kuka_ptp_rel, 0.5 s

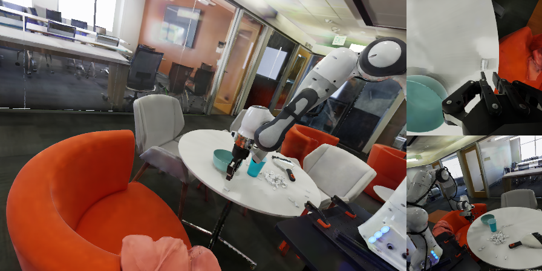R joints 19 42 5 -120 -10 162 1, 503 239 71, 0 0 -100, -50 87 0, 21. Camera -75 892 558, 75 -56 -37, -48 -83 30

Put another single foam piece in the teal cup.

PTP_REL {A1 0.47, A2 3.34, A3 -0.79, A4 0.31, A5 -1.12, A6 3.03, A7 0.39}
GRIP(35.8)
